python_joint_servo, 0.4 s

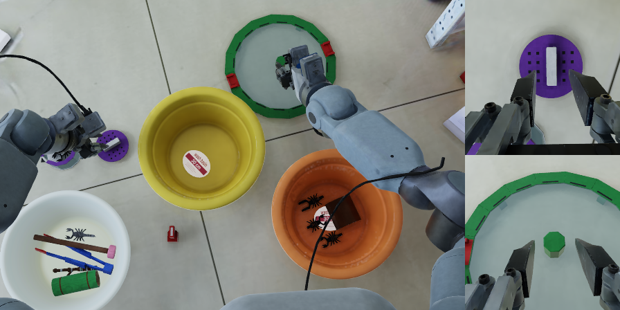R joints -23 70 -39 50 63 -14 12, 668 -113 83, 67 20 -72, 29 -96 0, 40. L joints 20 -40 45 -57 -26 14 42, 493 346 74, 19 -32 -93, -87 -49 0, 31. Camera 112 53 1433, 23 -1 -97, -6 -100 0
right.servo_j([-0.402, 1.219, -0.686, 0.864, 1.093, -0.247, 0.206])
right.gripper.move(0.040)
left.servo_j([0.350, -0.694, 0.791, -0.992, -0.452, 0.240, 0.733])
left.gripper.move(0.031)

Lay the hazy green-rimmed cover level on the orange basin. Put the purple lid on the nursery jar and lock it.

right.servo_j([-0.363, 1.412, -0.713, 0.472, 1.064, -0.122, 0.052])
right.gripper.move(0.046)
left.servo_j([0.371, -0.814, 0.807, -0.813, -0.434, 0.153, 0.721])
left.gripper.move(0.036)
